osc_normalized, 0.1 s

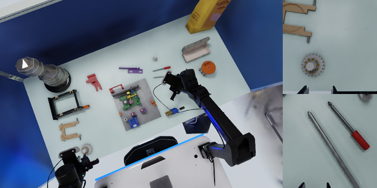R 410 -265 75, 48 18 -86, 61 -77 18, 22. L 230 271 193, 46 -2 -89, -2 -100 1, 26. Camera 284 -35 968, 14 -6 -99, -37 -93 0

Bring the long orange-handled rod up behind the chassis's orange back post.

[-0.005, -0.072, -0.003, -0.015, -0.009, 0.074, 0.51, 0.000, 0.000, 0.000, 0.000, 0.000, 0.000, 0.42]
